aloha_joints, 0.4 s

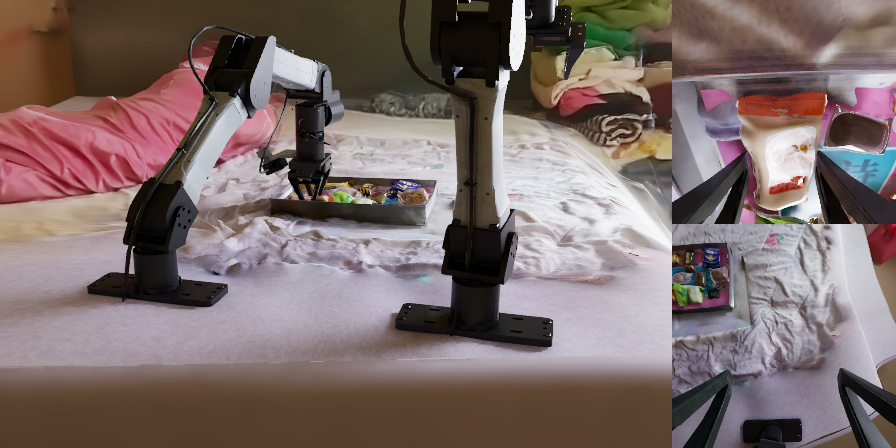R joints -12 76 99 -85 -5 -11, 268 -273 309, 48 -1 -88, -1 -100 1, 98. L joints -10 143 128 -74 0 -104, 478 145 21, 1 0 -100, 100 7 1, 58. Camera -917 -303 420, 92 26 -29, 27 -96 0
[-0.180, 2.498, 2.227, -1.291, -0.002, -1.819, 0.59, -0.212, 1.324, 1.734, -1.487, -0.093, -0.188, 1.00]

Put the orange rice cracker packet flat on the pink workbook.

[-0.205, 2.464, 2.443, -1.490, -0.075, -1.621, 0.74, -0.212, 1.324, 1.734, -1.487, -0.093, -0.188, 1.00]
